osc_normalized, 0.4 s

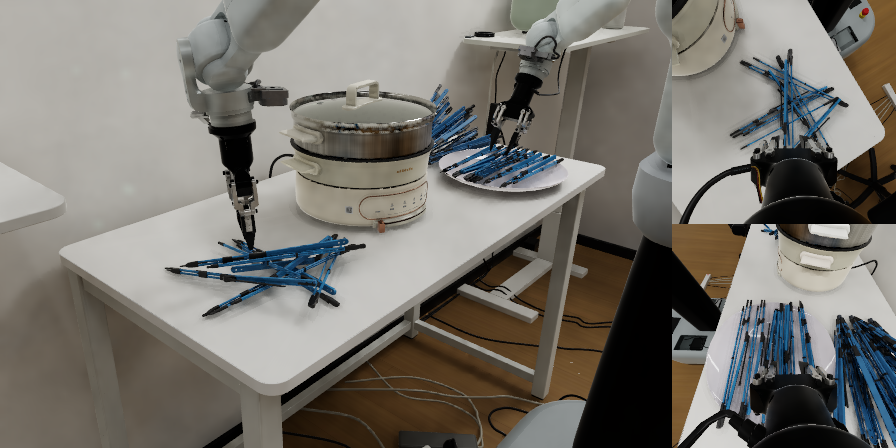R 517 -398 57, 5 53 -85, 100 -1 5, 43. L 553 386 73, -9 -2 -100, -85 52 7, 42. Camera -132 948 483, 61 -69 -40, -75 -66 0

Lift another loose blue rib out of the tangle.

[-0.001, 0.015, 0.069, -0.002, 0.001, 0.004, 0.03, -0.010, 0.010, -0.071, 0.014, 0.004, -0.007, 0.05]
